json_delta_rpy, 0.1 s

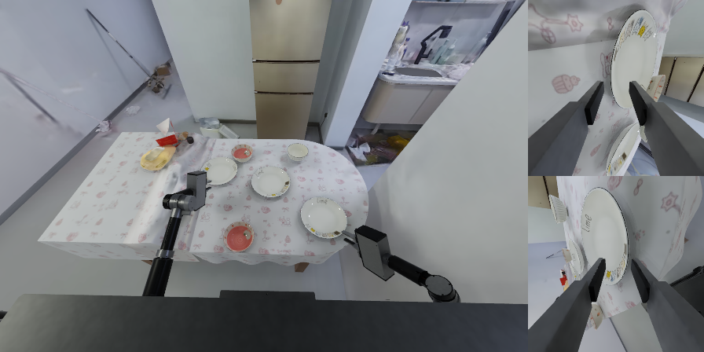R 408 -309 71, 66 36 -66, -57 -33 -75, 28. L 658 287 67, 73 -13 -67, 67 -10 74, 27. Base. Camera 144 2 775, 63 2 -78, 2 -100 -1

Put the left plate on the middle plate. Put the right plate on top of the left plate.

{"right": {"position": {"x": -0.5, "y": 1.1, "z": -3.6}, "rotation": {"roll": 0.0, "pitch": 0.3, "yaw": 0.2}, "grip": 0.29}, "left": {"position": {"x": 0.3, "y": -0.5, "z": -1.2}, "grip": 0.30}}
